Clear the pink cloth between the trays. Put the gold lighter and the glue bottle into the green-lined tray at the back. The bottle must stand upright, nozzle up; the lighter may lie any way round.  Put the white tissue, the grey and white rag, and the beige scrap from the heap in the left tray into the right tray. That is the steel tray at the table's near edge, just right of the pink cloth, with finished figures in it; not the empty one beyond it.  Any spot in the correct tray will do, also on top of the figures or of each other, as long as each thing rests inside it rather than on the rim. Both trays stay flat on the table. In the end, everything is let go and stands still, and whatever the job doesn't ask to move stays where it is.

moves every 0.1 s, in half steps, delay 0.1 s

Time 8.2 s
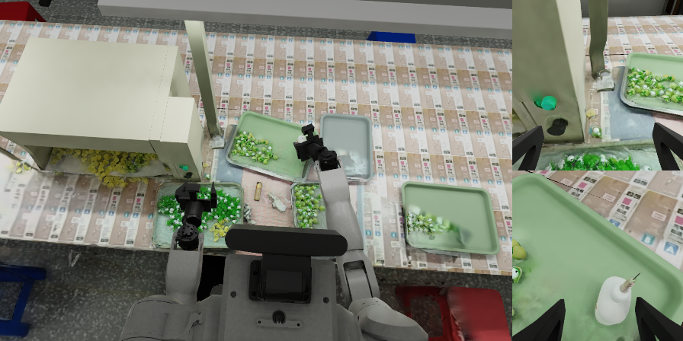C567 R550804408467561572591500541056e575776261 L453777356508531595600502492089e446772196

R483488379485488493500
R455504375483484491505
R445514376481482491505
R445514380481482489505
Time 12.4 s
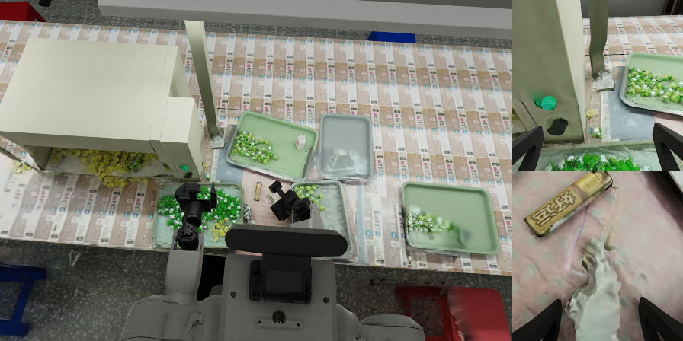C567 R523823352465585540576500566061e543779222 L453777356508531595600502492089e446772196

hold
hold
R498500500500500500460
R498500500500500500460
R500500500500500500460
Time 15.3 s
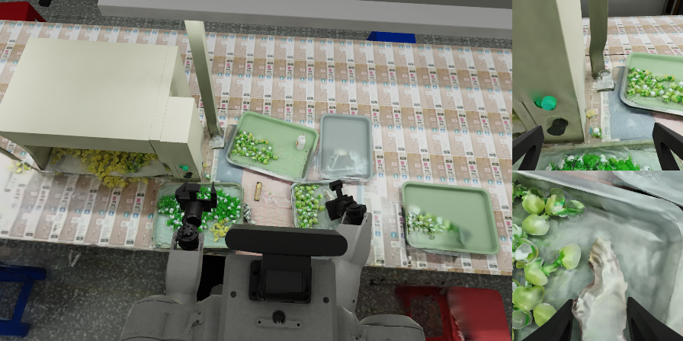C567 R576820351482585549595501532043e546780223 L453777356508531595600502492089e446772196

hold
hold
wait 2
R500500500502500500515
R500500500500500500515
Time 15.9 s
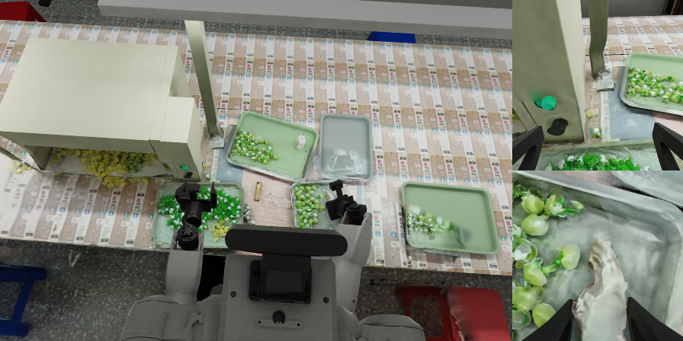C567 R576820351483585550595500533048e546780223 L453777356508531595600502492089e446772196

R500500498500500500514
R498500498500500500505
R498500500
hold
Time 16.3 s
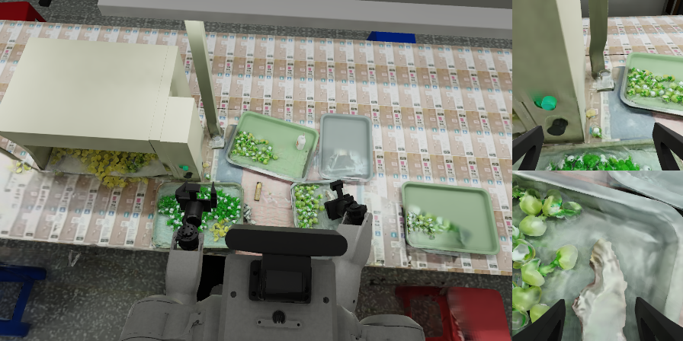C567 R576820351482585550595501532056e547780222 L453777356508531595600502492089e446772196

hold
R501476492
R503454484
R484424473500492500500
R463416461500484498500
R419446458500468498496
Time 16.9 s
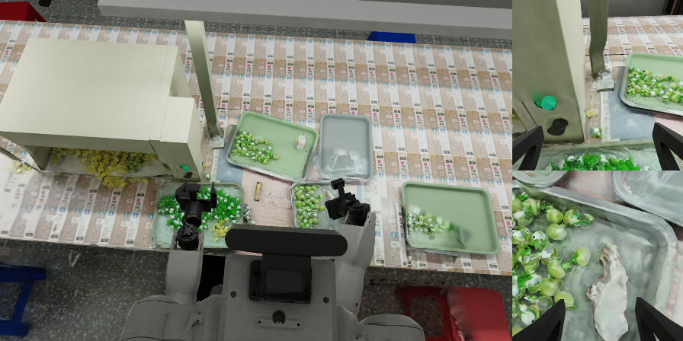C567 R572807347479584549593501538056e550780219 L453777356508531595600502492089e446772196

R389480462498458496500
R369506463496452498494e502496474
R373506465498454498500e491496483
R372502471500456498494
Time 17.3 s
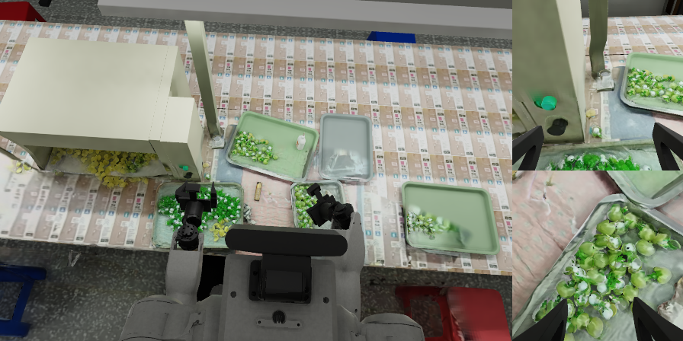C567 R549805340467586540577500564050e555780214 L453777356508531595600502492089e446772196

R363502470498454498500
R371504469498454498494
R382508473500454496500
R382514481500456496495
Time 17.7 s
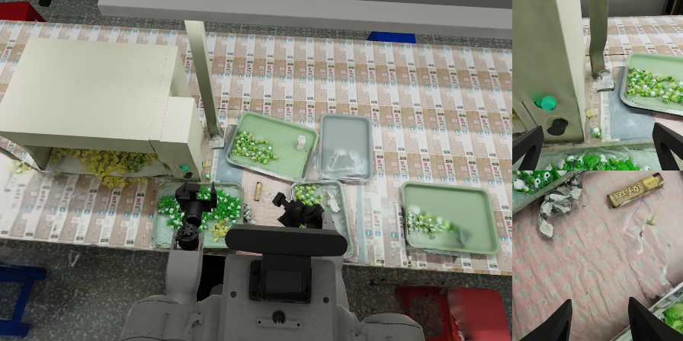C567 R516806332455586523548501588043e554780214 L453777356508531595600502492089e446772196

R382522483500458498500
R427538493500476498500
R464546501500490498500
R490532505
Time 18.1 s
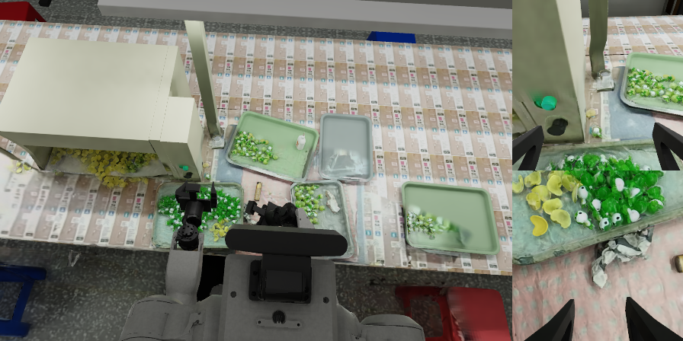C567 R503813331453587516533501594041e554780218 L453777356508531595600502492089e446772196

R494512500
hold
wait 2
R482518503502492500500
R465538509500486500500
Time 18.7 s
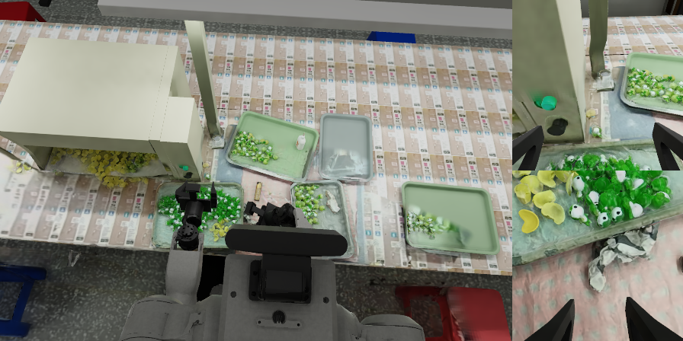C567 R502814331453587516531500595041e553780218 L453777356508531595600502492089e446772196

R464548507498488500500
R475538512e506502522
R486518507500498502460e511502511
R496508502500498500460
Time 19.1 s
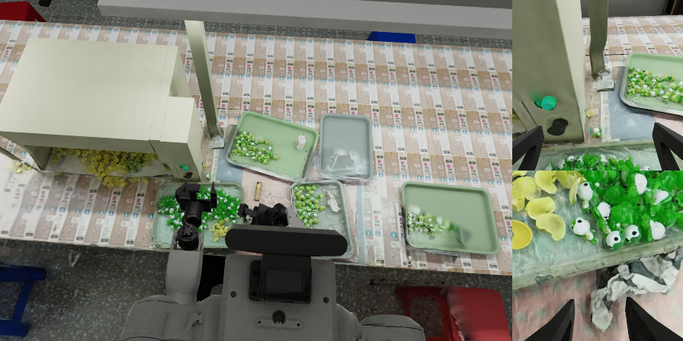C567 R495822332451586512526501597020e553781221 L453777356508531595600502492089e446772196

R508504501500502498474
R504502502500500500486
R502502500498500500486
R504502502498500500486
R504502502
hold
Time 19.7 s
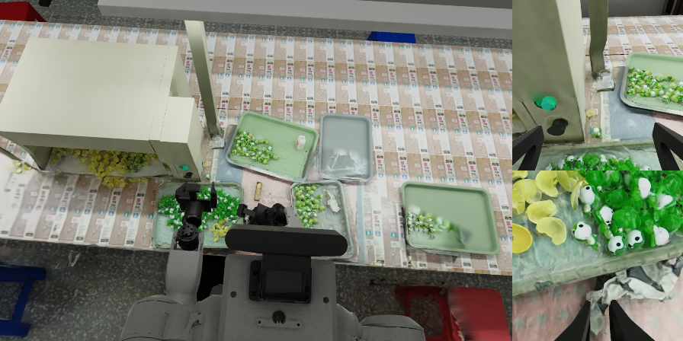C567 R496822332451586512526501597014e553781221 L453777356508531595600502492089e446772196

hold
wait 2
R512484499
R524468498
R546436497502502500490
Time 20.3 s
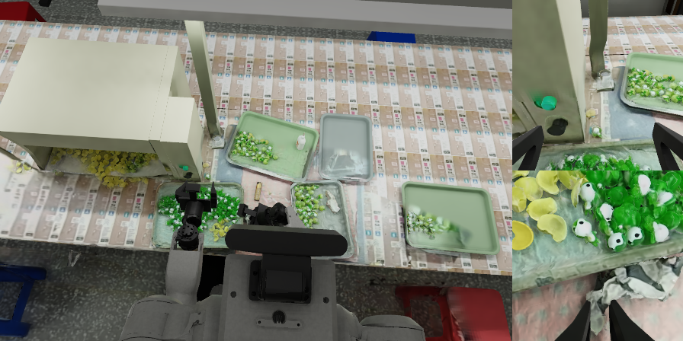C567 R498820331451586511525502597014e556781222 L453777356508531595600502492089e446772196

R560416496502504500490
R589432489504506500490
R613464484502506498490
R626492475500506498490e589490461
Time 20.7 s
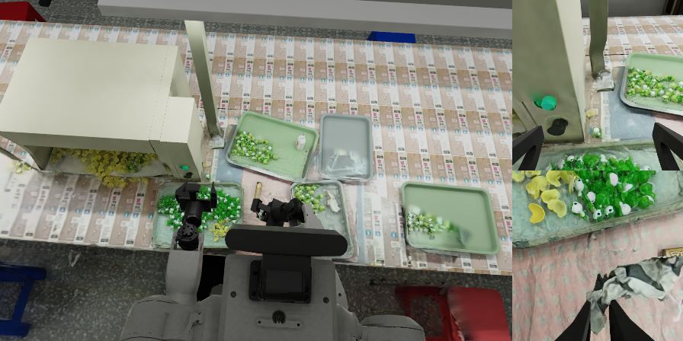C567 R515806332452586516530500595014e565780220 L453777356508531595600502492089e446772196

R624506467498504498490e595484455
R626506471500504498490
R628502475500506498490
R620502471500506500490e579474454
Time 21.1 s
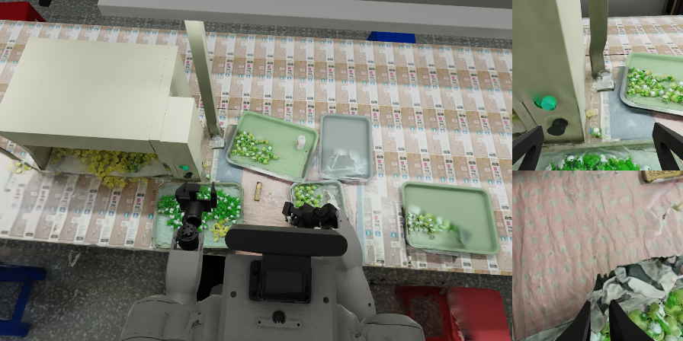C567 R541806327453587517534500594014e581777212 L453777356508531595600502492089e446772196

R616502469500506500490e585470456
R624504469500504498490
R634506472500506496490
R612518474500504498490
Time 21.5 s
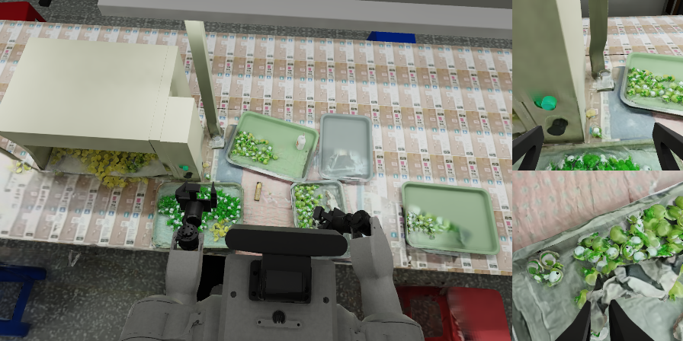C567 R567805323454587520539499592014e594772205 L453777356508531595600502492089e446772196

R598532473498504500490e554470466
R563554479e538478475
R539570483
R516556493
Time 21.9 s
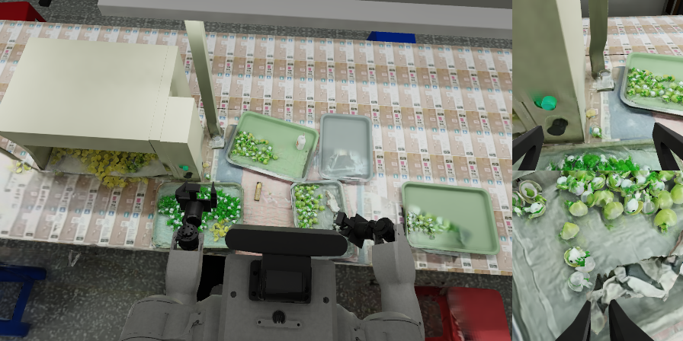C567 R582816319454587520541500591014e601768200 L453777356508531595600502492089e446772196

R492536495
R492514499
R498504500
hold
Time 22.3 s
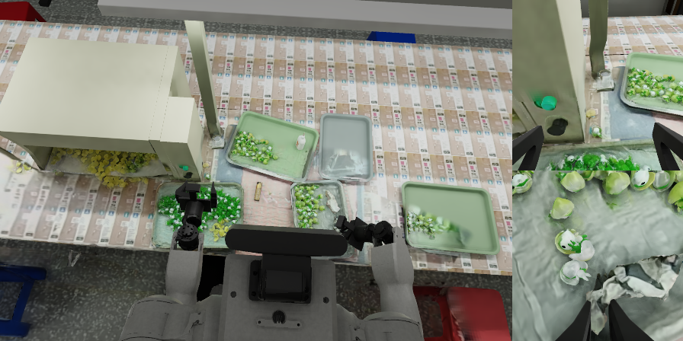C567 R581819319454587519540501592014e600769200 L453777356508531595600502492089e446772196

R496502498
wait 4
R500500500500500500515 L520512501492506501500
R500500500500500500515 L540524503484512501500
R506478498500500500513 L577540508470520504489
R512458495 L597552511462526507489
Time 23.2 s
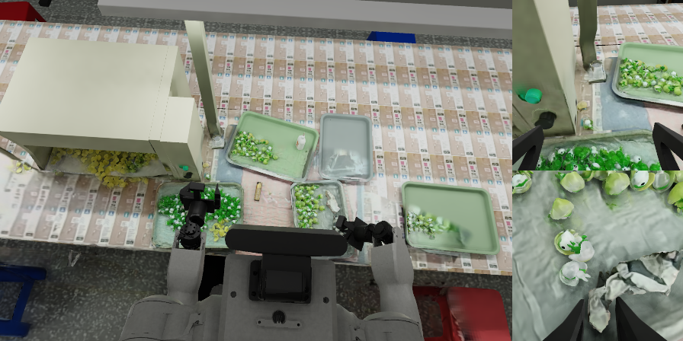C567 R581818319454586520540501592026e601768199 L461782355513543589599501485084e445774201

R533424490502506502500 L609554516461530509486
R551406482502510506500 L606554518459532511493
R577408478507522514500 L606560518465532513488
R549452484505516510500e520478468 L561530518479518512492
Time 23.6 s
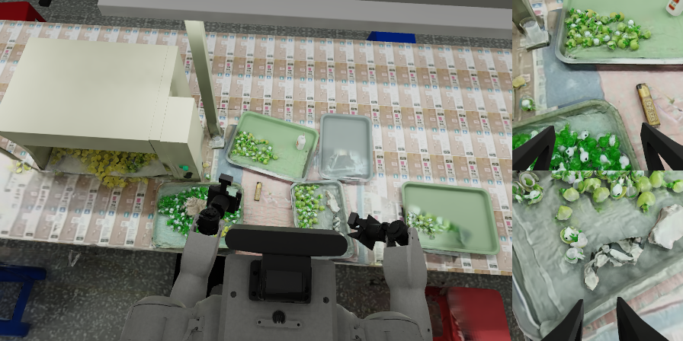C567 R593799318452583529549498587026e603766195 L487796357530568567592498461064e437777217

R555462480505520514500e511480463 L563534513473518514500e238444724
R562456473508524522500 L565558509465522521495e240426762
R609442478513538519500 L587590514454530529494e272410813
R573464481511528517500 L575608515456528529500e311410795
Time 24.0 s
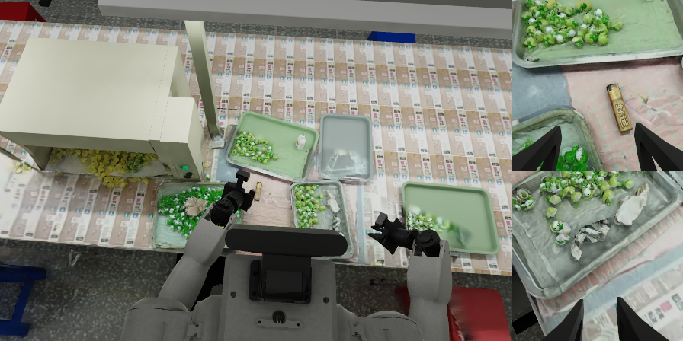C567 R608790315451576543564497577026e602764190 L497797358535570562589496455056e425777232

R537482483507518516500 L543626515458522533500e343410766
R515494491503508508500e495496486 L515622509462516533500e366416722
R508496497e507494491 L487610509468510532500e387422683
R498502496 L469590512474506530500e408432645
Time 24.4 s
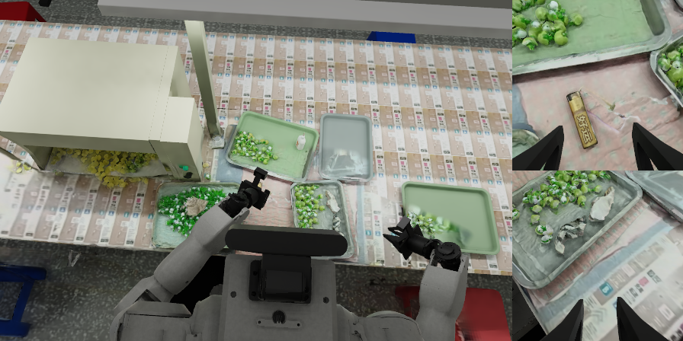C567 R612788313449571549570500572026e598764187 L508804358537577551585494447056e414773251

L461566515482502525500e432446607
L459542519489500519500e453460572
L470516522499498510500e475478538
L483498517
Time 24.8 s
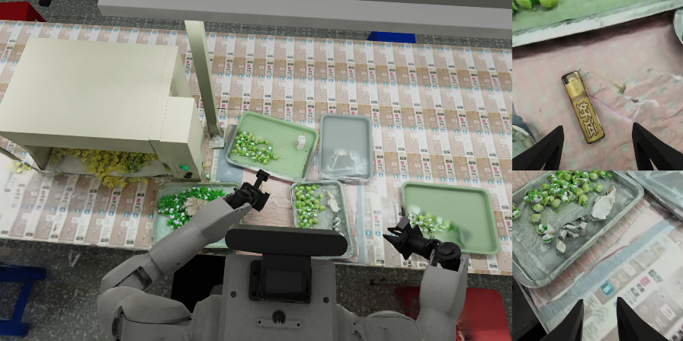C567 R612788313449571549570500572026e598764187 L503813360529585544585499447056e406767265

hold
L504500496
hold
L502502496
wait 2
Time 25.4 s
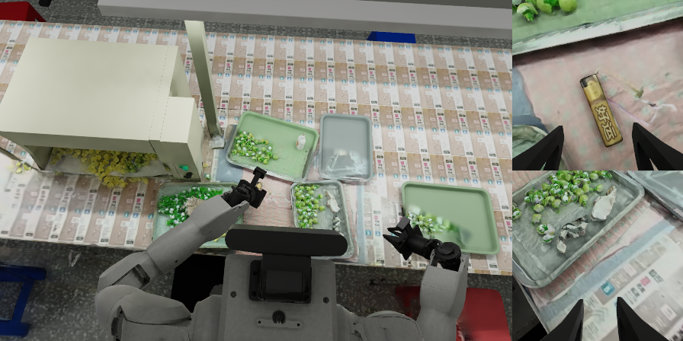C567 R612788313449571549570500572026e599764187 L502813360528585545585500447056e405766266

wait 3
L502504504
L504510506
L506510506e484482533
L505512508e479474542
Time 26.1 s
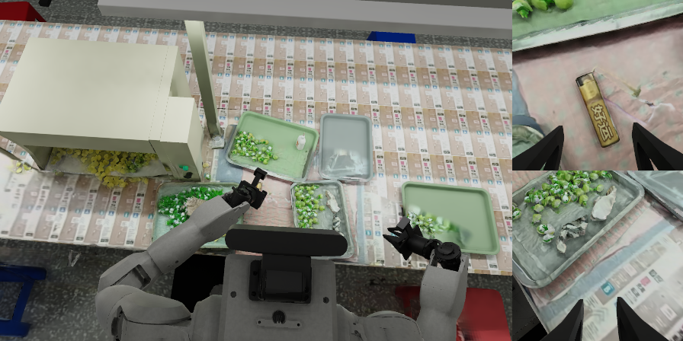C567 R612788313449571549570500572026e599764187 L506816357530585543584497446056e404765267

L497504518
L484498533
L495506518e487478535
L501510510e485476539
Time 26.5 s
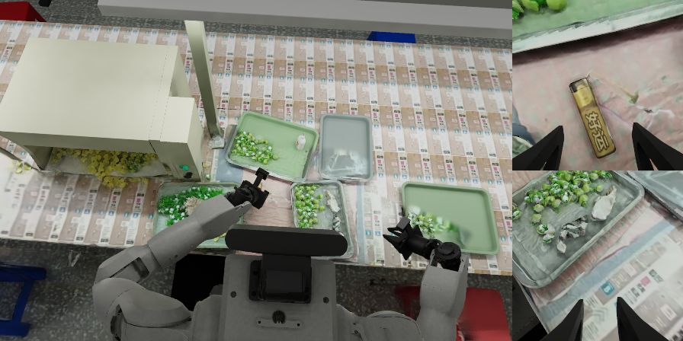C567 R612788313449571549570500572026e599764187 L506817360530584545585498447056e402763272

L497506514
L490496531
L495506518e494482529
L501510510e490480531
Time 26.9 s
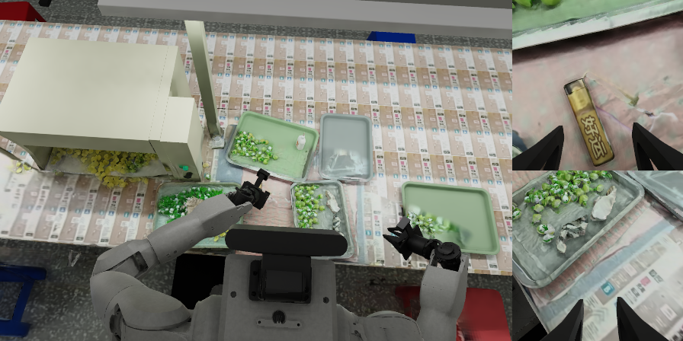C567 R612788313449571549570500572026e599764187 L507820360530585543584498446056e401760277

L499506514
L494502527
L497506516
L501510510e496484524
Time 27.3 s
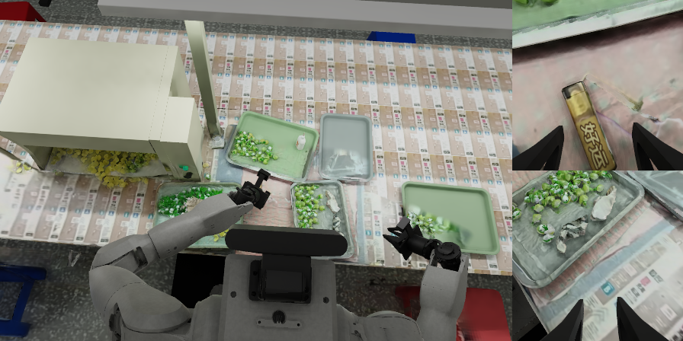C567 R612788313449571549570500572026e599764187 L506821363529585544585499447056e401758280

L502510506e494482527
L499504512
L500500500500500500500
L500500500
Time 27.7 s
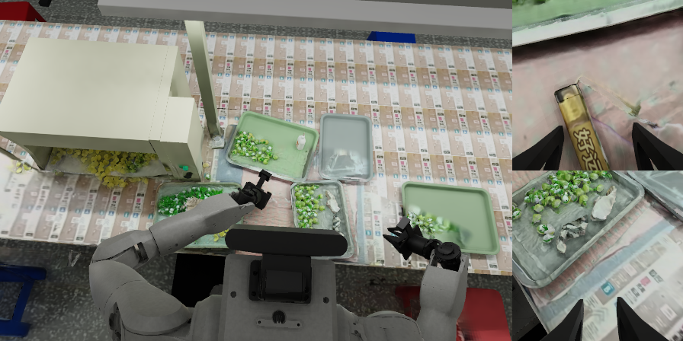C567 R612788313449571549570500572026e599764187 L508823362529585544584499446056e400757283

hold
L498498506
L498498502502500500460
L498496502502500500460
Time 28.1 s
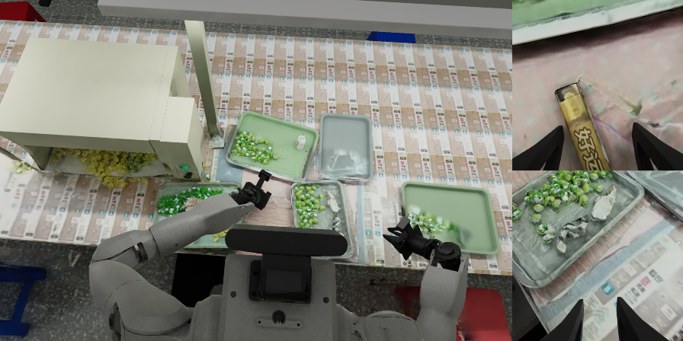C567 R612788313449571549570500572026e599764187 L508823362529585544584499446042e400757283

L498498502500500500460
L498500502500500500479
L500500502500500500480
L500498502500500500480
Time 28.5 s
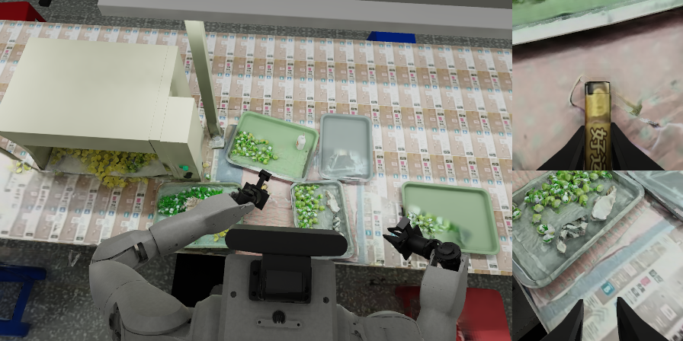C567 R612788313449571549570500572026e599764187 L508823362529585544584499446020e400757283

L500498500500500500480
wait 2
L500478504
L502458506
L522430524
L539416543
L565438569e555490570
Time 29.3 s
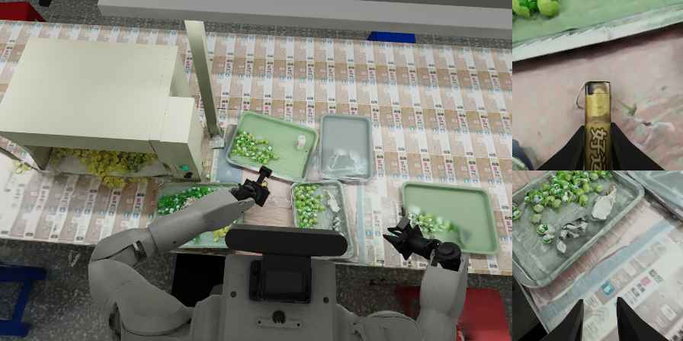C567 R612788313449571549570500572026e599764187 L510812368528586544585500447020e405756289

L594462583e581490586
L601484597
L602486603
L597502589502500498490
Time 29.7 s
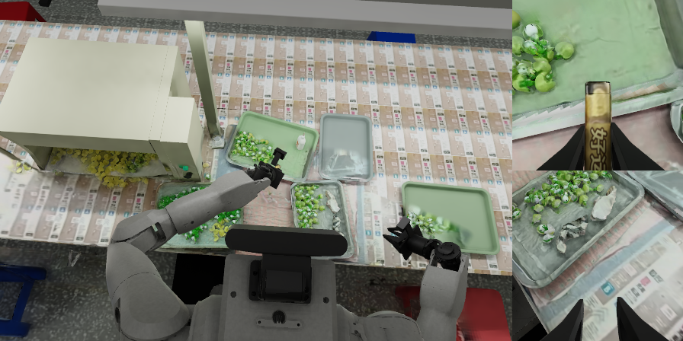C567 R612788313449571549570500572026e599764187 L525809383529585544585499447020e418754301

L586520580e597478567
L558546546e565482545
L532560524
L509548513
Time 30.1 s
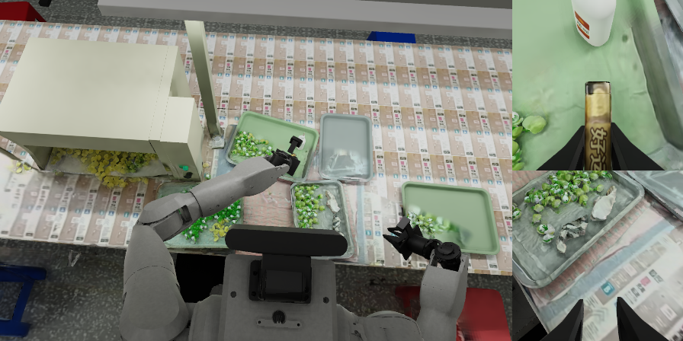C567 R612788313449571549570500572026e599764187 L538817394530585544584498446020e432752310

L498538504
L502516498
L504504496e498494506
L504502496e498494506
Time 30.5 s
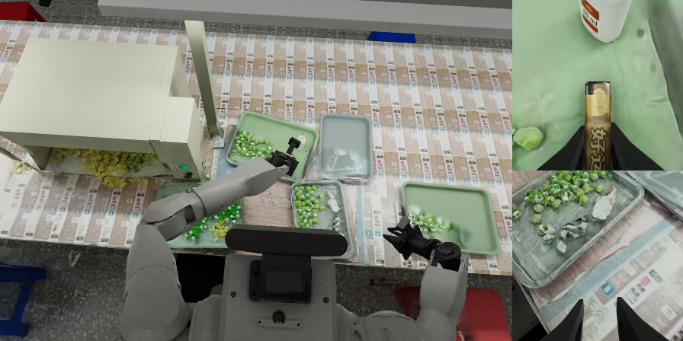C567 R612788313449571549570500572026e599764187 L537821395529585544585499447020e434752310

hold
L502496504
L502496504
hold
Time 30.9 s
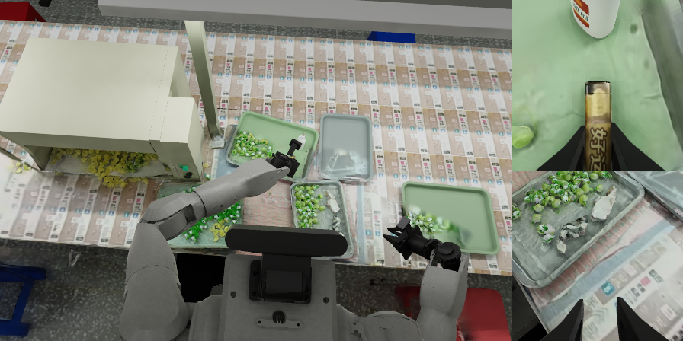C567 R612788313449571549570500572026e599764187 L538821394529585544584499446020e434752310

hold
hold
L500500498500498500515
L500500498500500500515
L502502498500500500514
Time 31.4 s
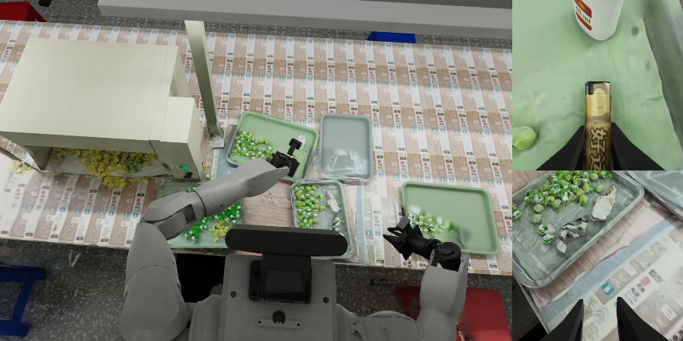C567 R612788313449571549570500572026e599764187 L537821394529585544585499447033e434752311

hold
hold
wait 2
L496478494
L491456489
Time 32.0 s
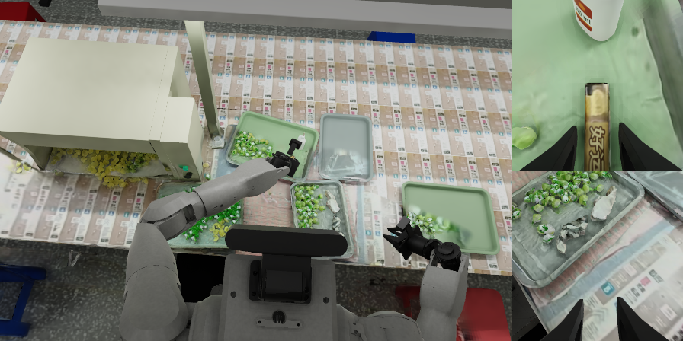C567 R612788313449571549570500572026e599764187 L538820394529585545585499447034e432751310

L472428472500504498500
L443416462500508500500
L404436453500514502508e373452495
L378466451500520504508e357434490
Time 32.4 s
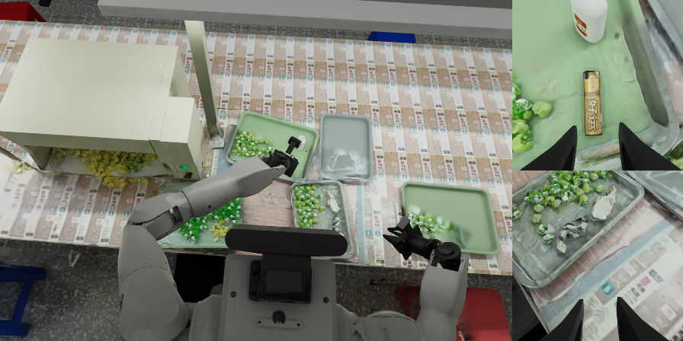C567 R612788313449571549570500572026e599764187 L530805385533584542580498440039e417746309

L360484446498526504511e344422481
L344478447500528504507e337412468
L333474442500532504510e332400458
L323474433500534504507e331390444
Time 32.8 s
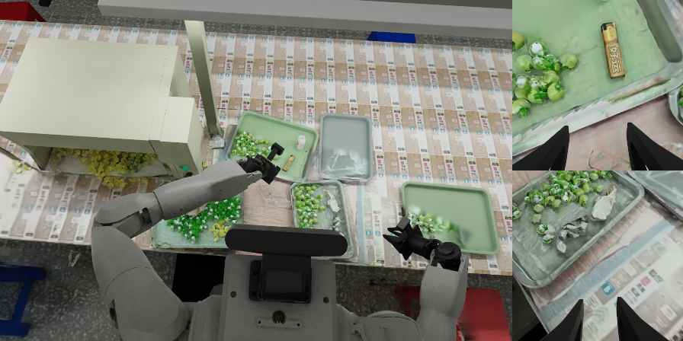C567 R612788313449571549570500572026e599764187 L511803377538585537571498430051e397736305

L312478426500536504511e330382430
L302478418500538504507e331376416
L291476413500540504510e336370402
L283474410498542504507e341368387
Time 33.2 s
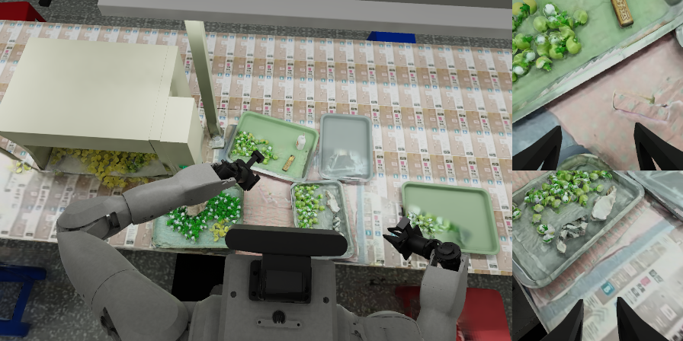C567 R612788313449571549570500572026e599764187 L494802370542585532562499421062e382726299

L274472404498544504510e348368373
L268472399498546504507e357370358
L262472393498546506510e368372347
L255474388498548506507e378374338
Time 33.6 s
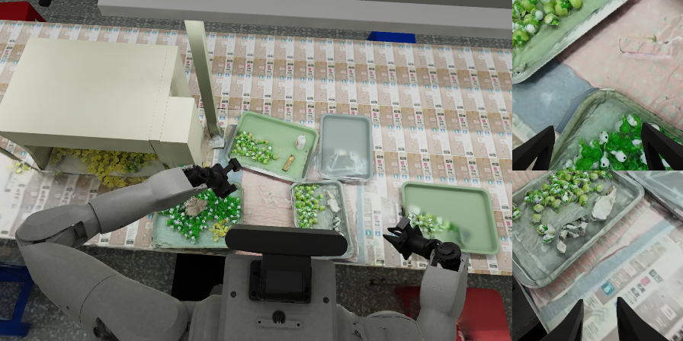C567 R612788313449571549570500572026e599764187 L471799361547585525547500412075e365712286

L261486385496548506509e396384343
L267498387497548508506e411394350
L308522404497538508505e437424384
L354544422497528508500e462456419
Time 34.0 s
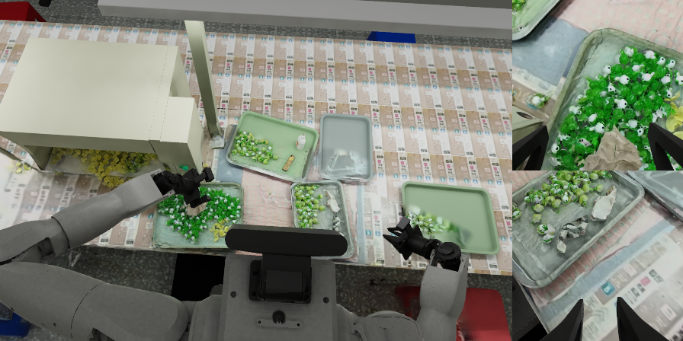C567 R612788313449571549570500572026e599764187 L450797352551584517530501405082e356703274

L410542446494514506500e481478453
L462526477496502504500
L510498497
L513492507
